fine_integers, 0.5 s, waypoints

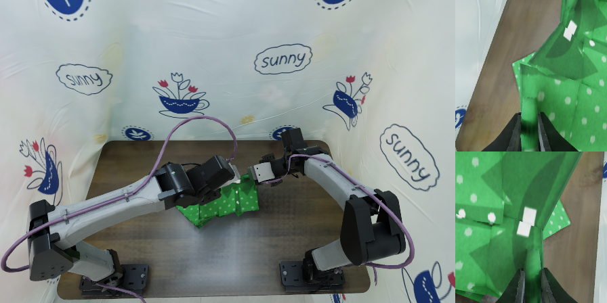R 291 -128 153, 11 73 -67, 84 29 46, 11. L 236 14 232, 59 -17 -79, -77 -42 -48, 11. Camera -97 -17 880, 55 -3 -83, -2 -100 3
29070,-12754,15288,-13284,-22649,-10859,1135,23643,1384,23222,-23252,15594,-9097,1135

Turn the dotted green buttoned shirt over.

29356,-10447,24644,-13882,-21194,-15309,0,24915,4537,32322,-18778,17649,-8196,0
